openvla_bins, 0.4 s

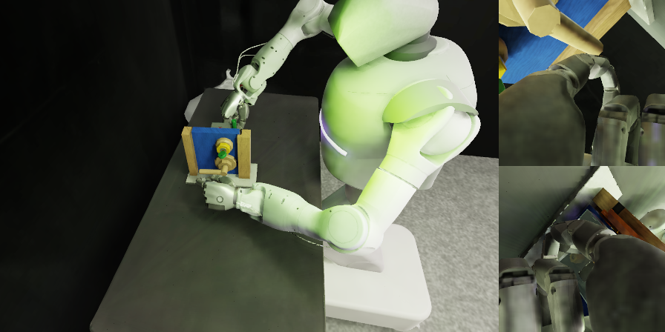R -56 -129 1152, 15 91 38, 99 -12 -10, 0, tips -43 -88 190, -42 -92 190, -29 -73 101, -9 -76 96, 11 -84 87. L -153 42 1000, -48 -31 82, -86 34 -38, 0, tips -37 93 187, -39 98 187, -23 80 98, -2 81 92, 15 86 84. Camera 826, 0 -70 -72

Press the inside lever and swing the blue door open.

128 131 130 127 132 131 0 128 128 128 128 128 128 128 128 128 128 128 128 128 128 128 128 128 128 128 128 128 0 128 128 128 128 128 128 128 128 128 128 128 128 128 128 128
